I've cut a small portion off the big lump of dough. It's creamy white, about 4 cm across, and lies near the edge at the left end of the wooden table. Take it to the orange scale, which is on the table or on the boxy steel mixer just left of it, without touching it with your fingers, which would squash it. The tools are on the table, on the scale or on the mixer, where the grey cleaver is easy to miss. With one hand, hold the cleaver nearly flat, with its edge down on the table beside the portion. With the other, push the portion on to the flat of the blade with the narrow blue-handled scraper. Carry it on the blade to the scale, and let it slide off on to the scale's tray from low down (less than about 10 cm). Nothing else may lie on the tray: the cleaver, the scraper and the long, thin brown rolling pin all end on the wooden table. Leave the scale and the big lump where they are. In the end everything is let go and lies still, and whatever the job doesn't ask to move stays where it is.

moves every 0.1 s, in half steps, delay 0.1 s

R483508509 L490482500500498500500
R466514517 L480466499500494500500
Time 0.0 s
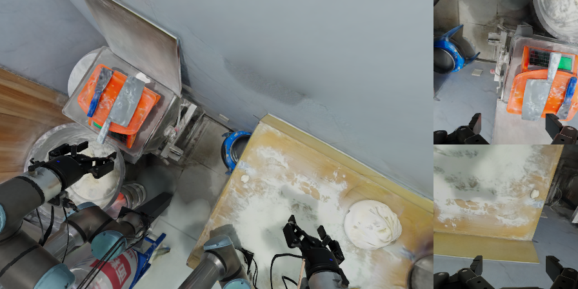C586 R571653201516587546406499535087 L418653257518587546407501536088

R427532538498506500466 L453422499500488500500
R392546558494514503466 L433386500500482500500
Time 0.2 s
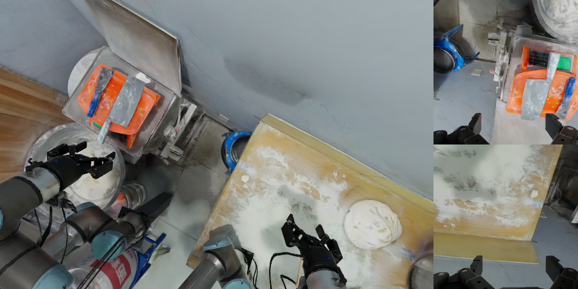C586 R569654203516587546406499535087 L416650257518587546406501534088

R358558573487534508466 L415348503500476500500
R335566585480550511490 L404324507500472500500
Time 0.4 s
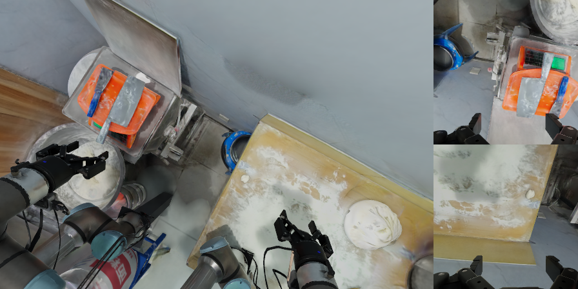C586 R562657206517588544408498539078 L412643257516587546405501530088

R320570591475570518475 L408320508500472500500
R311570597471582521490 L415326511500474500500
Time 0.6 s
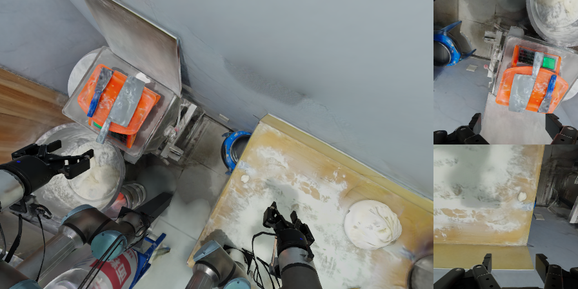C586 R552662211518591537413497549052 L406632258513587547403501525088

R303566600470592525500 L435364510500480500500
R296568603468598529500 L453398509500484500500
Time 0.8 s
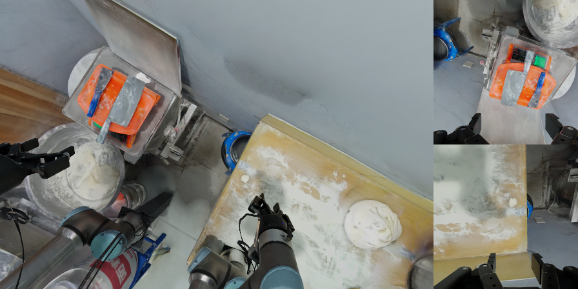C586 R545664215519593532419497558053 L403624258511587548402501521088

R286568607471604533500 L473436506500490500500
R278568608471606537500 L484464502
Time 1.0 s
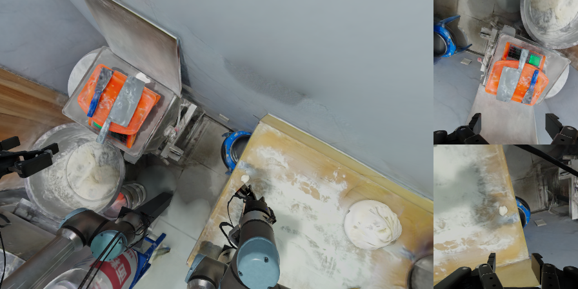C586 R534668221518596523431496572053 L399617259509587548401501517088

R274568610476608540500 L492480501
R274566610479608544500 L496490501
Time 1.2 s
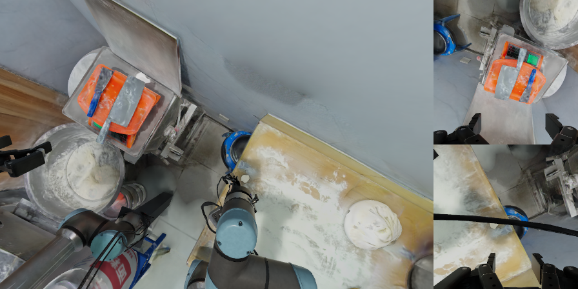C586 R519672229513598512452496588053 L398615259508587548401501516088

R276564608485608545500 L498494500
R282558605489604546500
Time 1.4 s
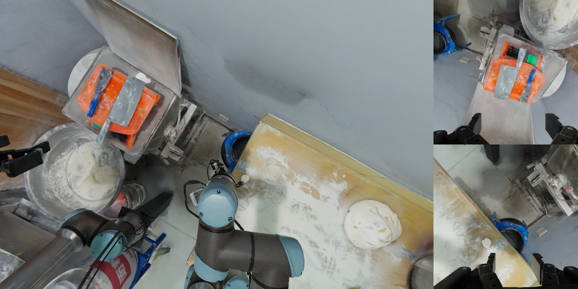C586 R505676235506600506474496596053 L398614259508587548401501515088

R286554605495602547500
R288550606501600546500
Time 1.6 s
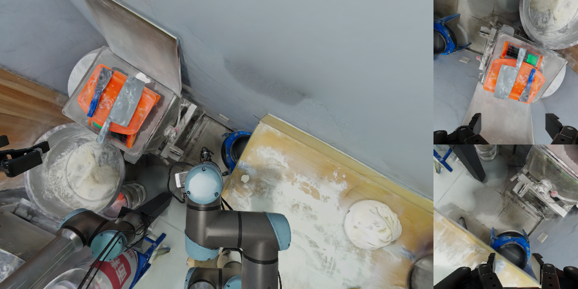C586 R493680242497600504496496600053 L398614259508587548401501515088

R290546608507600547500
R290544608511600545500
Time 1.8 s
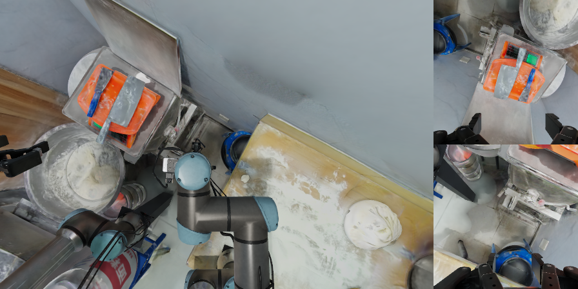C586 R480683248489599506517496598053 L398614259508587548401501515088

R290540608517600544500
R292538608521600543500
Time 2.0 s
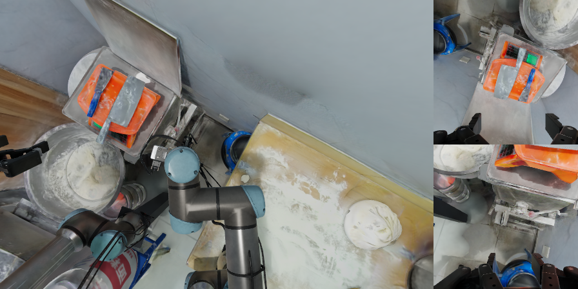C586 R468685255482598512538496592053 L398614259508587548401501515088

R292538608525598541500
R292536608528598538500
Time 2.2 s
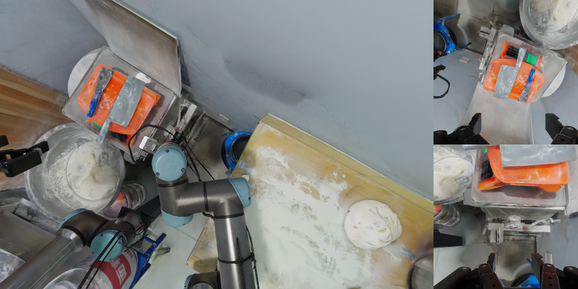C586 R458687260478596519552495585053 L398614259508587548401501515088

R292532608534598535500
R292530608535598531500
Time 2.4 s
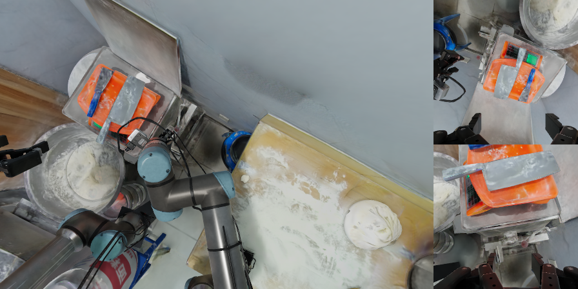C586 R446690267476593529569495572053 L398614259508587548401501515088

R292524608541598528500
R292520608542600524500
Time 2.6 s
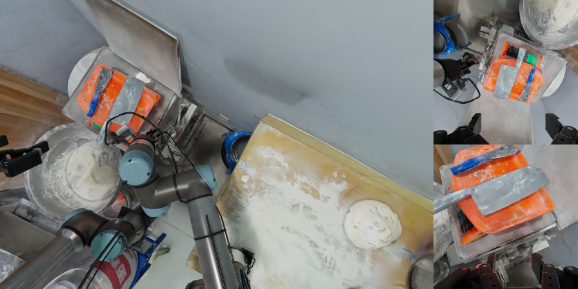C586 R431692275479588543585495552053 L398614259508587548401501515088

R292518608546600519500
R294516607547600515500
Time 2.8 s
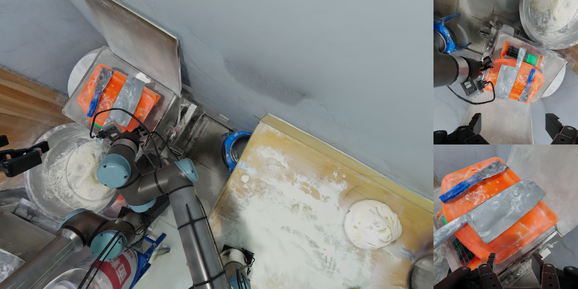C586 R419693282485583554594495533053 L398614259508587548401501515088

R294514605548598509500
R294512603549598504500
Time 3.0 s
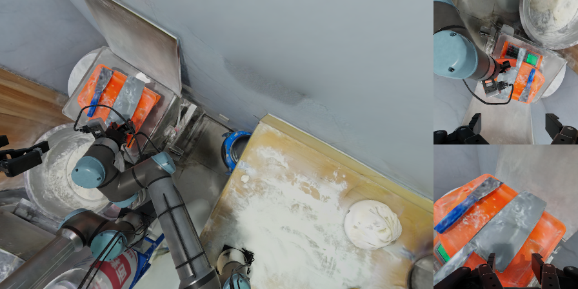C586 R410694287493579562598495517053 L398614259508587548401501515088

R306514595544586499500
R319516585538576498500
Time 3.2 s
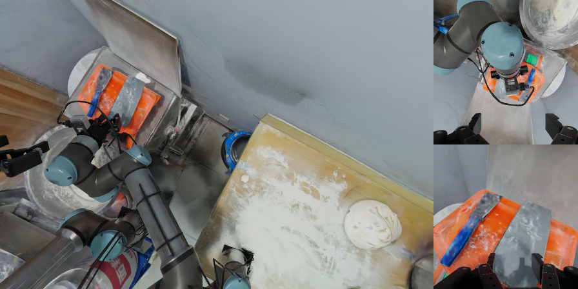C586 R395695296509571570599496491053 L398614259508587548401501515088

R358516563528554498500
R394516545520536497500
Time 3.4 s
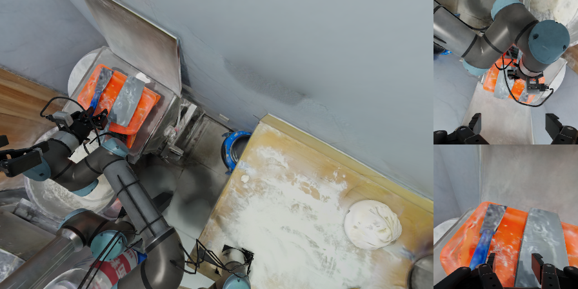C586 R384696301521565573597496476053 L398614259508587548401501515088

R433514525512520498500
R461510512506510499500
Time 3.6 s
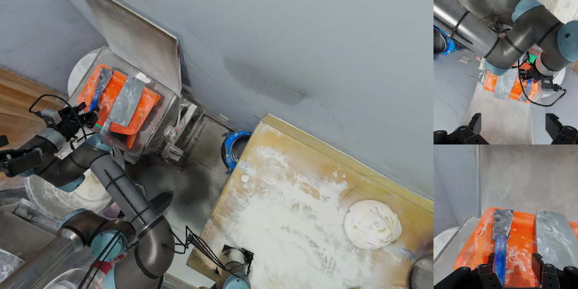C586 R378696304526562574595497469053 L398614259508587548401501515088

R481506505
R490504502
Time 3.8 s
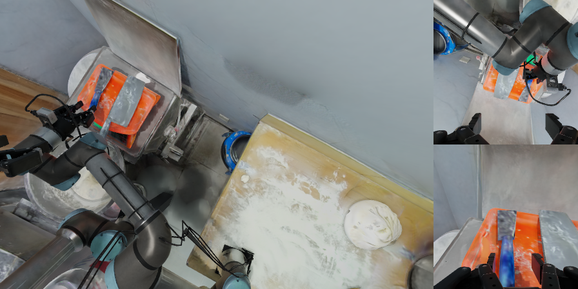C586 R377697304527562574595497468053 L398614259508587548401501515088

R496504501
hold
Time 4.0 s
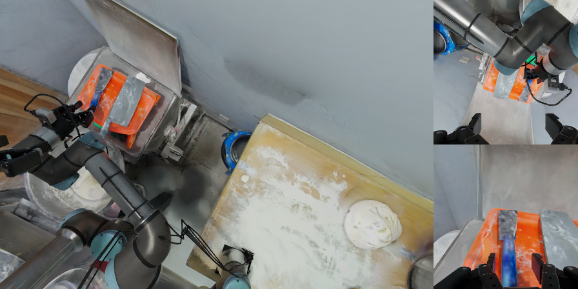C586 R376697304528561574594497467053 L398614259508587548401501515088

hold
hold
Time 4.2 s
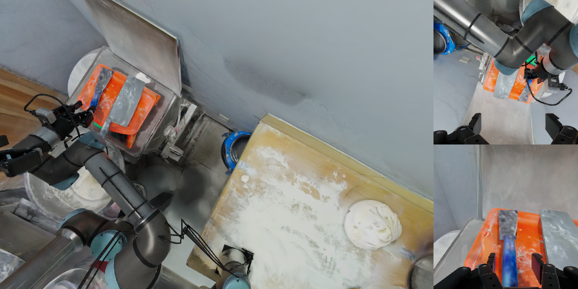C586 R376697304528561574594497467053 L398614259508587548401501515088

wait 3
R501508506
R502518512
R504538524
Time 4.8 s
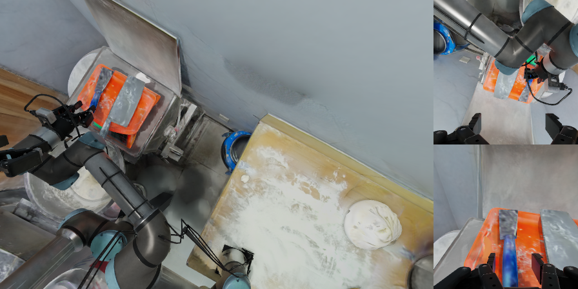C586 R376698304528561574594497467053 L398614259508587548401501515088

R507552533
R507554533
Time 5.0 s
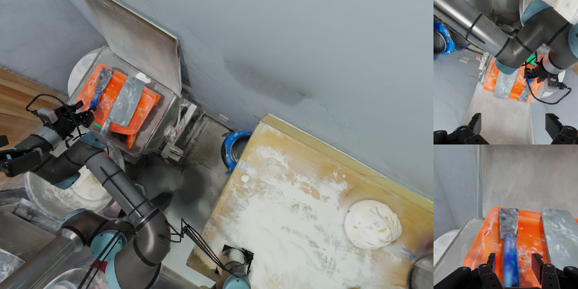C586 R376700306528561574594497467053 L398614259508587548401501515088

R507552529
R505538521
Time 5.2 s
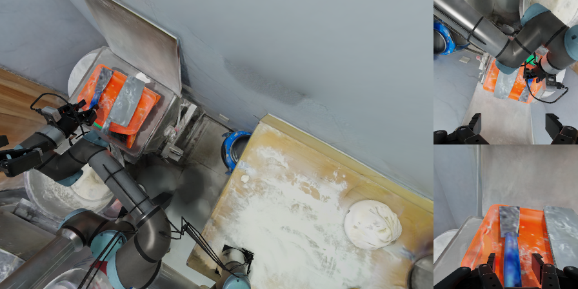C586 R376703307528561574594497467053 L398614259508587548401501515088

R504526515
R504516510500502500460
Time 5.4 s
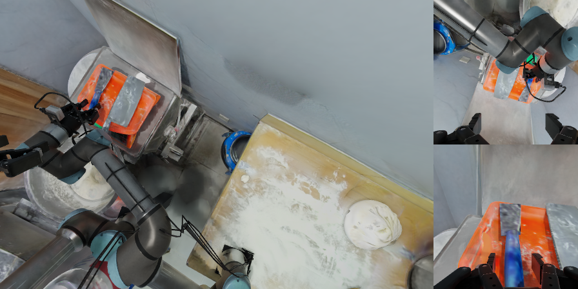C586 R376706309528561574594497467053 L398614259508587548401501515088

R501510506500502500460
R501504504502502500460
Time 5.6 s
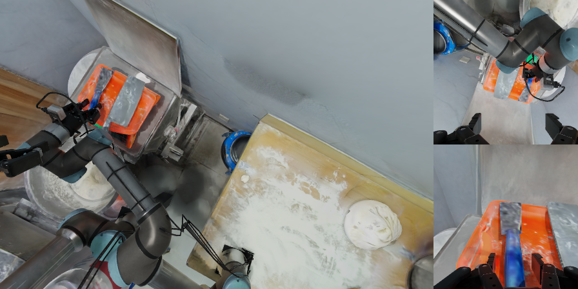C586 R376707309528561574594497467053 L398614259508587548401501515088

hold
R502500502500500500460
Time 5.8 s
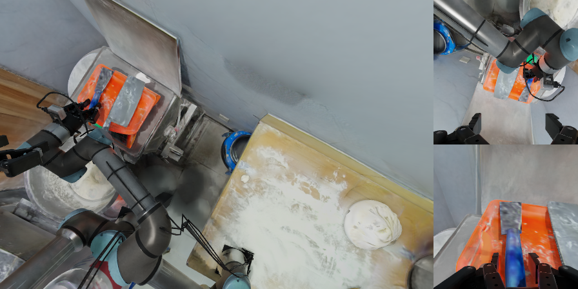C586 R377707310528561574594497466031 L398614259508587548401501515088

R500500500500500500469
R502492500500500502474
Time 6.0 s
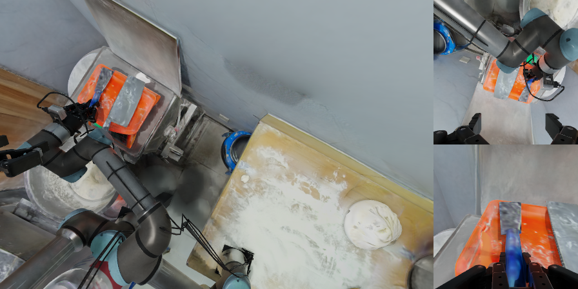C586 R377707310528561574594497466025 L398614259508587548401501515088

R504486497500500500474
R507462491500500500474
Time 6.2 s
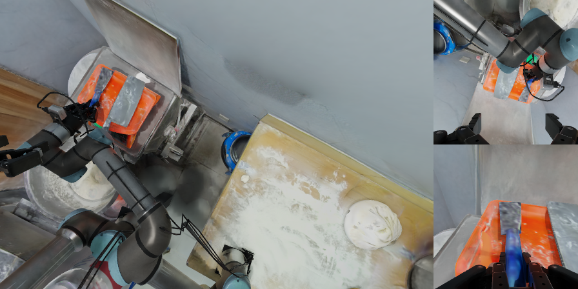C586 R377707310528561574594497466025 L398614259508587548401501515088

R512440486
R514428484
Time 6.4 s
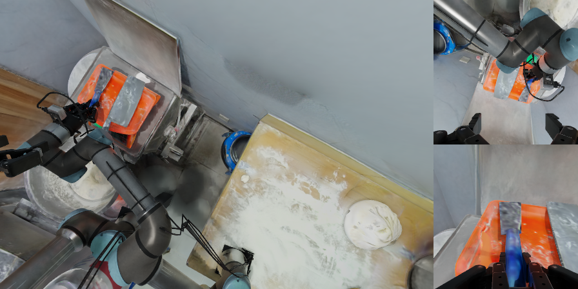C586 R377706309528561574594497466025 L398614259508587548401501515088

R513426482
R512442486
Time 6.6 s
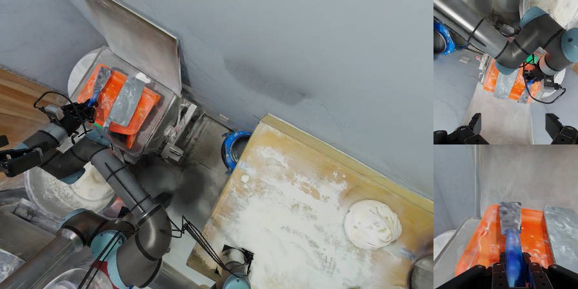C586 R378702308528561574594497466025 L398614259508587548401501515088

R509460491
R505474493
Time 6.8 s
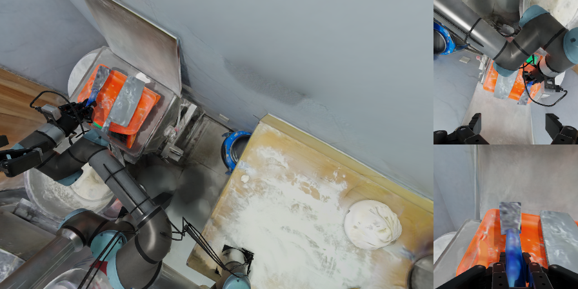C586 R379698307528561574594497466025 L398614259508587548401501515088

R503484495
R502490498
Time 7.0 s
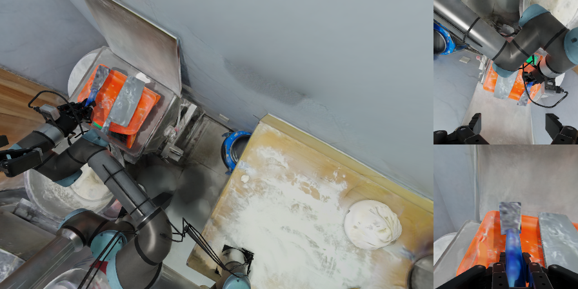C586 R379697307528561574594497466025 L398614259508587548401501515088

R500492498
R500496500
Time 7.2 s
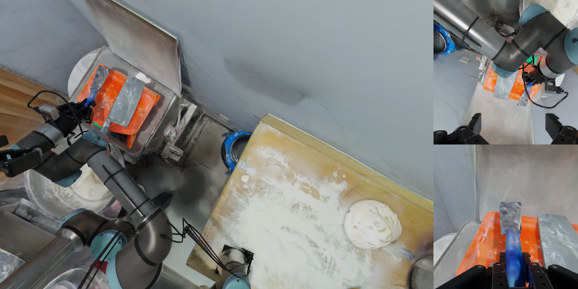C586 R379697307528561574594497466025 L398614259508587548401501515088

hold
hold
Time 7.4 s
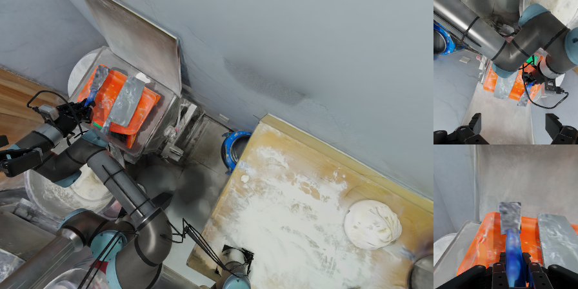C586 R379696307528561574594497466025 L398614259508587548401501515088

hold
R513490490
R525482478
R559470448496496503490 L500500500500500500467
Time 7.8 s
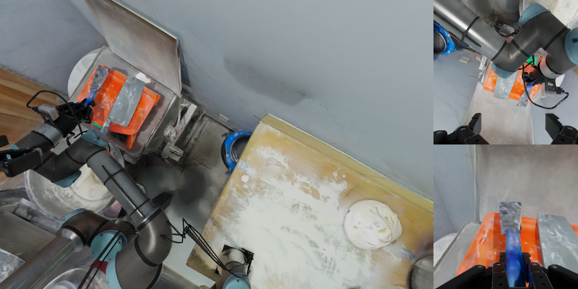C586 R379695306528561574594497466025 L398614259508587548401501515088

R591462421492494503490 L500500500500500500467
R623462394487490506490 L500500500500500500467
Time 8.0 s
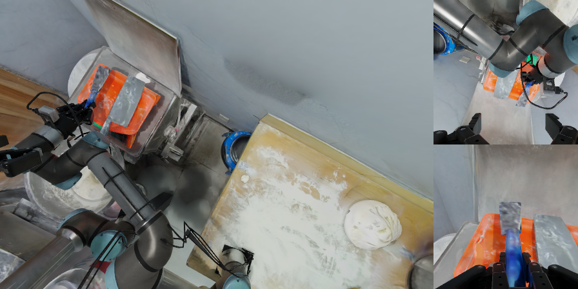C586 R382694304528561574594497467025 L398614259508587548401501515088

R648466373481486507490
R664476361475484508490 L498502500500502502479
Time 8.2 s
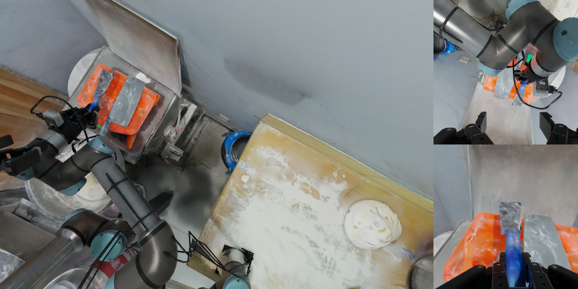C586 R388691299526563573595497469025 L398614259508587548401501515067

R673484353471480509490 L496504501500504502495
R679492350469480507490 L477526506500518514500
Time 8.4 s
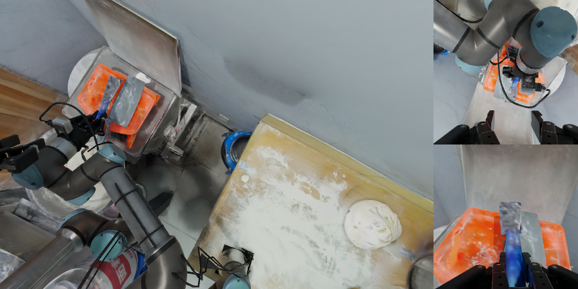C586 R398689291522567571596498472025 L398614259508587548401501515054

R683498350469478507490 L459546509500532526500
R683502352469478507490 L433584515505554546500
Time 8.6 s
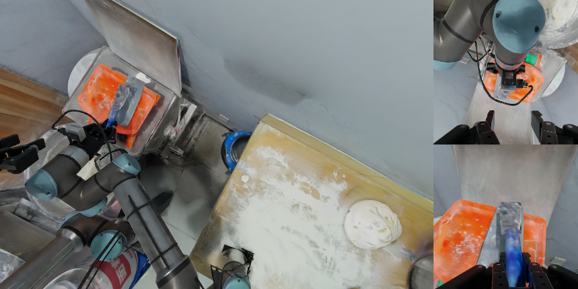C586 R411688280517573566597497477025 L397615260507587548402498519054

R685506351469478507490 L414616518508574562500
R685508353466478505490 L402644521515588572500
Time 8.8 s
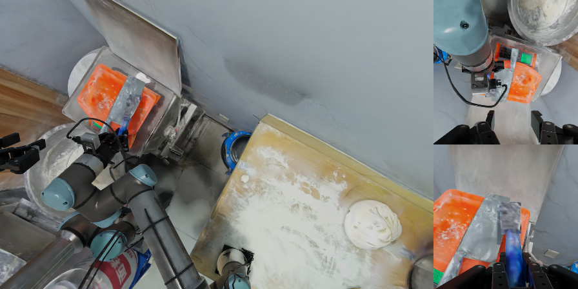C586 R422687271513577562598497482025 L393620261505587548406488531054

R686510355466478505490 L400664520523598579500
R686514357466478505490 L407680517533602582500
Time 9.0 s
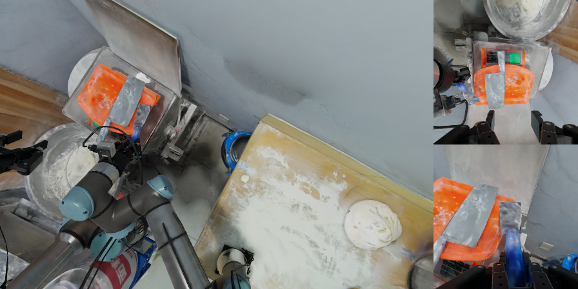C586 R433687263510582557599497487025 L387629262501586551416473547054

R686518357466478503490 L417690513541606581500
R688520359466478503490 L436696506552606575500
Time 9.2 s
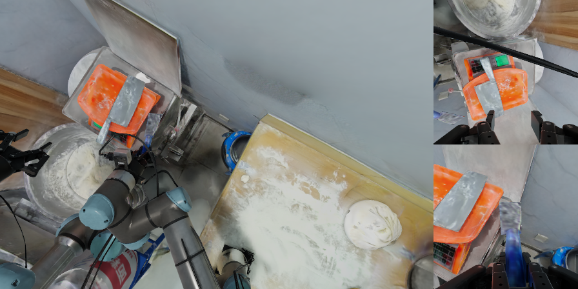C586 R442688256507585553599497490025 L383637263499583555429460559054

R689522361466478503490 L451702500560606570500
R689524363466478501490 L476704492568606562500
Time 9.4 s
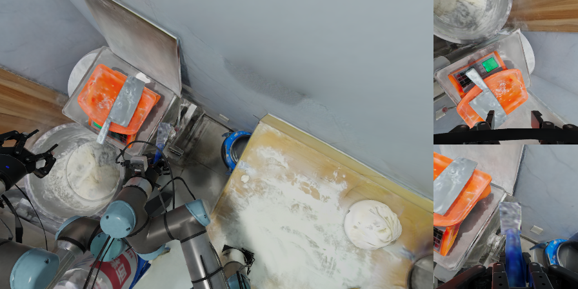C586 R456689246504589546600497496025 L378652264501575566457441568054

R689526365466478501490 L496704485575606555500
R690530369466478501490 L513694478574596545500
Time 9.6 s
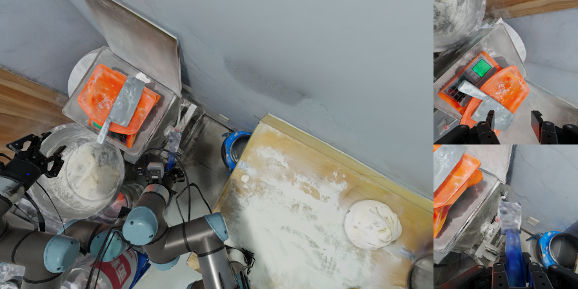C586 R465689240502591541600498500025 L377661265506569572474431568054

R692532371467478499490 L526684472571588537500
R693534373467478499490 L528654469555568528500
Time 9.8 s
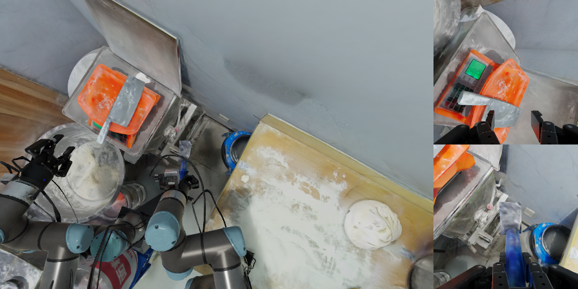C586 R477691232501594535600498504025 L377672265515559579493421560054

R693536375467478499490 L527624467542550520500
R693540378467478497490 L520586471528534512500
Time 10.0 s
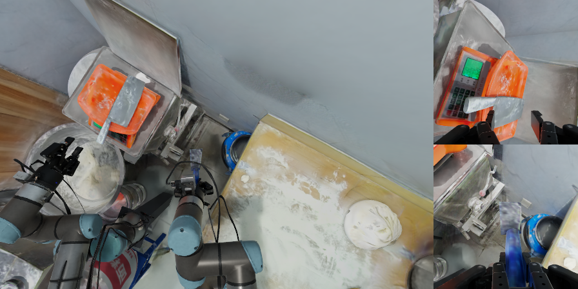C586 R489692225500596528600497509025 L379682264524550583507414550054

R696542380467478497490 L513552478517520507500
R696546384467478497490 L508528487509510503500
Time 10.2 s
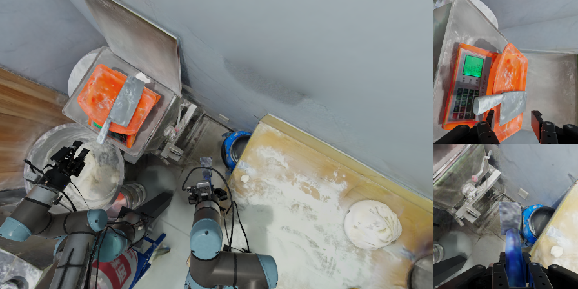C586 R500694218499598522599497514025 L380688262530545584513411543054

R697550388467480497490 L503514493
R698556392467480495490 L501508496
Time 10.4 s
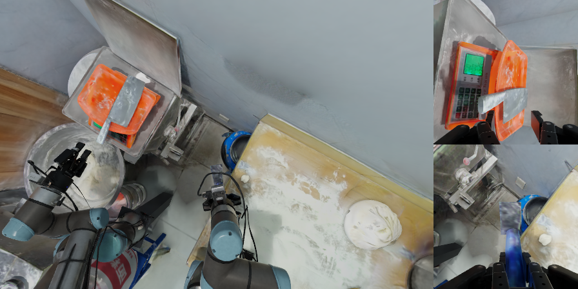C586 R516698209500599513598498520025 L381690261532543584515410541054

R699562398467480495490 L500504498
R692572407467480493490
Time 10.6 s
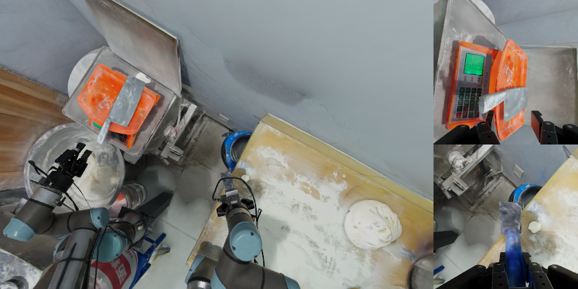C586 R528701203501600507597498524025 L381690261532543584516410540054

R685580414468480493490
R650578434473482494490
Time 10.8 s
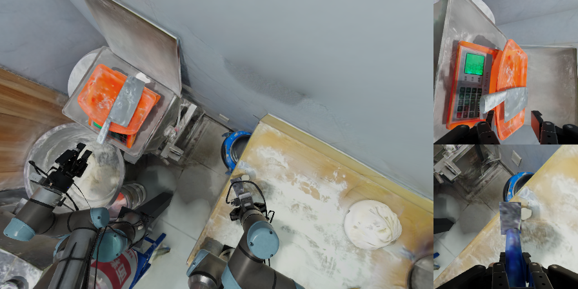C586 R536704199502600502596498527025 L381690261532543584516410540054

R619572449477486496490
R578552468486490498490
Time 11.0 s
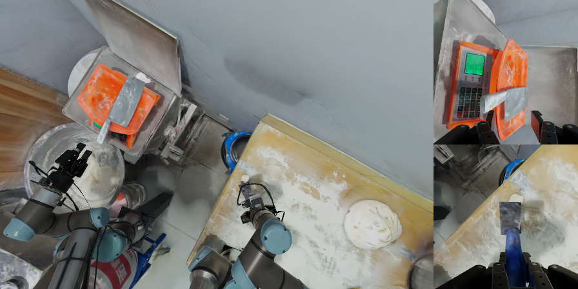C586 R546708195503600496595498531025 L381690261532543584516410540054

R547536478490494500490
R524522488494496501490
